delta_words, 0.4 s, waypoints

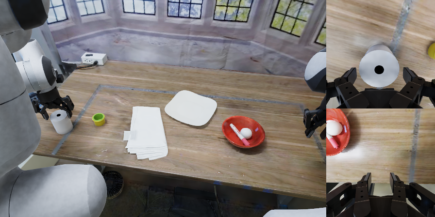R 479 513 445, 0 100 1, 99 1 -16, 36. L -435 624 635, 1 100 -1, 100 -1 10, 85. Camera 703, 0 67 74, 100 0 0

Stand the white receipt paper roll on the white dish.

R close 1 L left 2 down 18 away 8 tipaway 1 close 1
